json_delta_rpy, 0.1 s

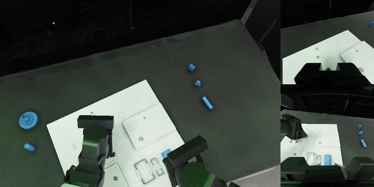R 232 -130 75, 76 15 -63, 19 -98 -1, 49. L 374 52 27, 70 -25 -67, -34 -94 0, 10. Camera 166 9 772, 40 -15 -90, -32 -95 1

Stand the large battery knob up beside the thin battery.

{"right": {"position": {"x": 0.7, "y": -0.5, "z": -8.0}, "rotation": {"roll": 0.8, "pitch": -1.9, "yaw": -0.2}}, "left": {"position": {"x": 0.0, "y": 3.6, "z": 14.3}, "rotation": {"roll": -0.7, "pitch": -1.6, "yaw": 0.1}, "grip": 0.09}}
